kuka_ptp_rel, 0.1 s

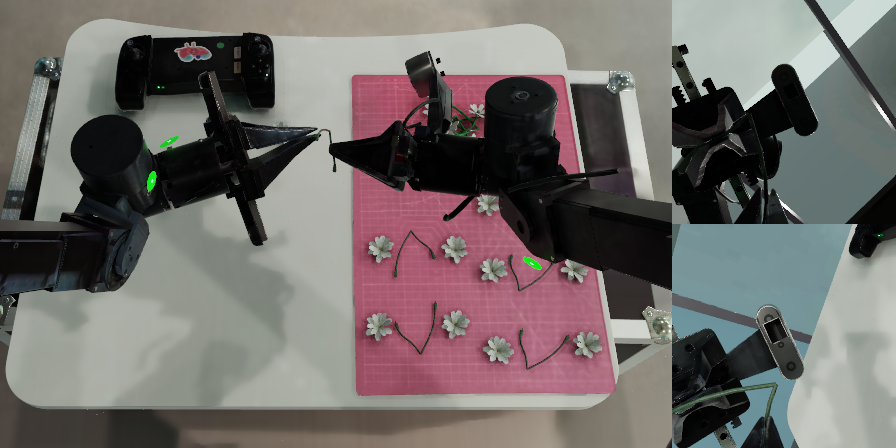R joints 17 106 52 33 -54 51, 379 -23 204, 26 94 -22, 30 -29 -91, 1. L joints -21 111 47 65 49 -140, 376 9 238, 33 -94 2, 72 26 65, 3. Camera 0 -4 845, 42 -2 -91, -2 -100 1

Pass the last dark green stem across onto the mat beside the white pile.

R: PTP_REL {A1 -0.06, A2 -0.04, A3 -0.06, A4 -0.28, A5 0.02, A6 -0.13}
R: GRIP(0.0)
L: GRIP(17.9)
